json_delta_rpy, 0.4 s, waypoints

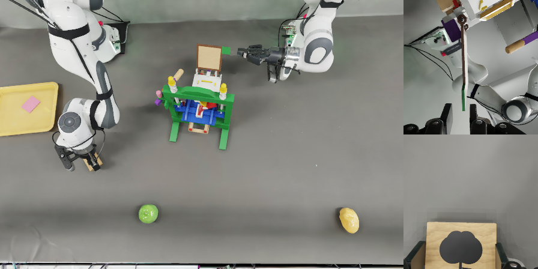R 589 -495 10, 15 -21 -97, -81 -59 0, 72. L 187 167 221, -18 -98 -1, 89 -16 42, 20. Camera 827 39 1061, -32 -4 -95, 0 100 -4

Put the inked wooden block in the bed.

{"right": {"position": {"x": -6.5, "y": 33.9, "z": 135.0}, "rotation": {"roll": 1.0, "pitch": 1.2, "yaw": 1.9}, "grip": 0.38}, "left": {"position": {"x": 0.1, "y": -0.1, "z": 0.1}, "grip": 0.24}}
